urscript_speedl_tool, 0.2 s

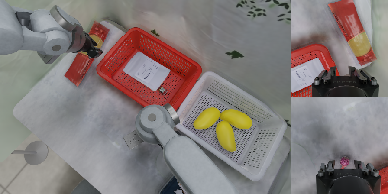R 25 747 110, -1 99 12, -51 -11 85, 53. L -174 622 395, 15 90 42, -60 -26 76, 34. Camera 764, 1 95 31, 100 -1 0

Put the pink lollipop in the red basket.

speedl(in_tool([0.000, 0.000, 0.000, 0.00, 0.00, 0.00]), a=5) # right
rq_move(119) # right
speedl(in_tool([0.161, 0.150, 0.065, 0.12, 0.19, -1.29]), a=5) # left
rq_move(169) # left
